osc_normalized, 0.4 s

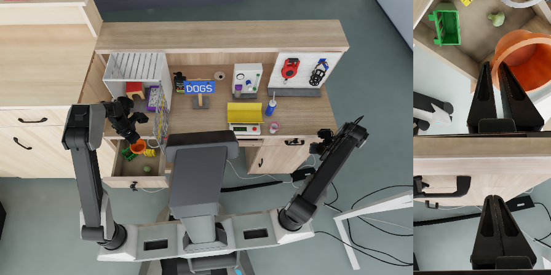R 336 -585 -41, 71 -7 -70, -9 -100 0, 0. L 366 272 110, -1 -4 -100, -76 -64 3, 7. Camera -109 -16 997, 46 -3 -89, -10 -100 -2

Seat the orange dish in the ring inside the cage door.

[0.000, 0.000, 0.000, 0.000, 0.000, 0.000, 1.00, 0.056, -0.109, 0.010, 0.002, 0.016, 0.444, 1.00]
